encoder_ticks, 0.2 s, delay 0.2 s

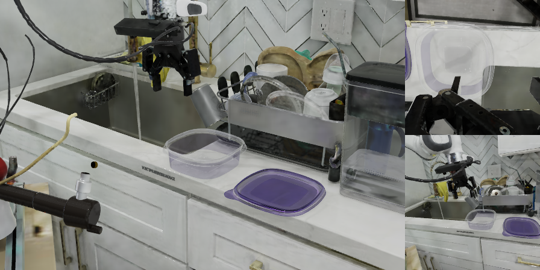R joints 8 -24 -10 -139 -9 119 -33, 436 -38 161, 5 -7 -100, -58 81 -9, 88. Camera 164 -1197 557, 26 88 -39, 96 -28 0
2136,1778,1935,468,1948,3399,1673,88

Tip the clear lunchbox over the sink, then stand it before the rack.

2136,1771,1935,463,1949,3399,1672,88
